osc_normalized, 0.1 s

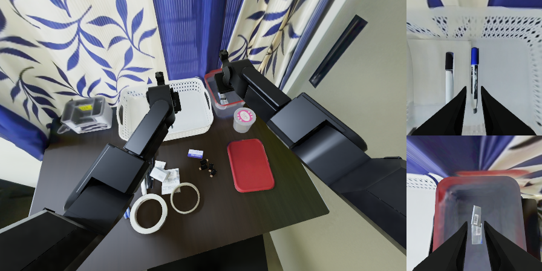R 722 -56 75, 48 15 -86, 31 -95 0, 30. L 627 163 55, 45 11 -89, 22 -98 -1, 27. Base. Camera 220 24 553, 50 0 -86, 0 -100 0

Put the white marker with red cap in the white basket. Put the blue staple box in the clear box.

[-0.027, 0.022, 0.127, 0.002, -0.005, 0.041, 0.40, -0.039, 0.003, 0.108, 0.007, -0.011, 0.005, 0.46, 0.000, 0.000, 0.000]
